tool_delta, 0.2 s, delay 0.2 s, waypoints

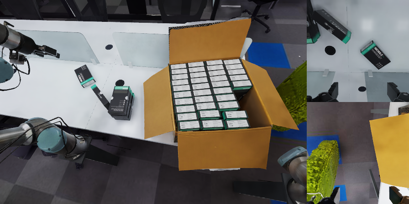R 761 460 294, 4 89 45, -97 -6 22, 87. L -572 461 559, 6 89 46, -99 -1 16, 87. Camera 879, -8 87 49, 100 10 0

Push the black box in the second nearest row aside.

R510603558478531528500
